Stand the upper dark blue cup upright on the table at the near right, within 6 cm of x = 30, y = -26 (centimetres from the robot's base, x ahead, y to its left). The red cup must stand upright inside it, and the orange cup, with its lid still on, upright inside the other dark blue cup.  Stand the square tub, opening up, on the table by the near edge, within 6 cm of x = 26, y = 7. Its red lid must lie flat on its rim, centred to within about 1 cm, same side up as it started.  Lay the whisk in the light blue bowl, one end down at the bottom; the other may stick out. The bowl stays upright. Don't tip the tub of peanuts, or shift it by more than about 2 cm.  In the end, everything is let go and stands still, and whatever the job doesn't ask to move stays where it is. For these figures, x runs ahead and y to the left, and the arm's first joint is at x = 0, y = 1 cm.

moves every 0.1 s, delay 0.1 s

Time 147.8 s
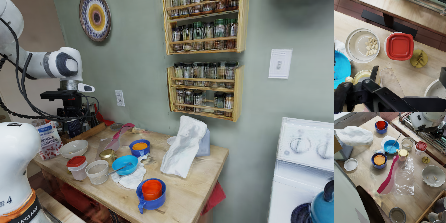C522 R389588422493596471403500524088e385472333

done
